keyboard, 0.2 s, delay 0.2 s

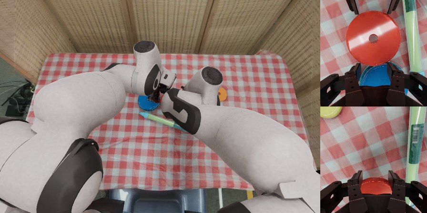R 106 787 310, -17 98 9, -43 1 -90, 47. L 6 788 359, 16 98 -9, -44 -1 -90, 47. Camera 861, 1 93 36, 100 -1 0

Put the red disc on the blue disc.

R> a36 f10 w10 q1 L> a37 f10 w7 q2
